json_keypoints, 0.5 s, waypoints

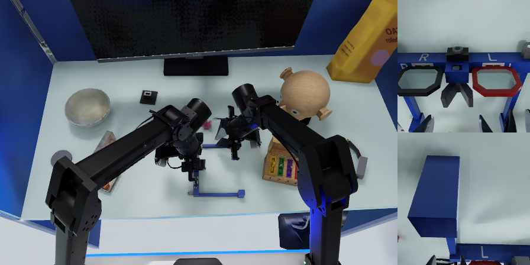R 393 -75 41, 2 50 -87, -100 2 -1, 20. L 314 -13 86, 0 -25 -97, 100 -1 0, 39. Camera -4 -5 864, 46 -1 -89, -2 -100 0
{"right": {"points": [391.1, -135.4, 145.1, 413.6, -75.7, 41.5, 373.3, -75.1, 40.9]}, "left": {"points": [314.3, 17.8, 202.4, 343.6, -13.0, 86.4, 284.4, -12.1, 86.3]}}

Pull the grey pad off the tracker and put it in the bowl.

{"right": {"points": [391.8, -118.9, 119.6, 413.4, -60.0, 15.4, 374.1, -59.2, 15.2]}, "left": {"points": [314.7, 10.3, 176.5, 344.2, -20.6, 60.4, 284.0, -19.9, 60.5]}}
